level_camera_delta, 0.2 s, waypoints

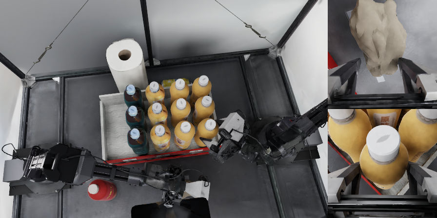R 134 805 217, -60 63 49, 63 0 77, 67. L 14 984 47, -4 100 1, -16 1 -99, 58. Camera 1062, -2 94 34, 100 2 0

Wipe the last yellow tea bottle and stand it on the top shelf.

R500503504502502499459 L496512505501499509459
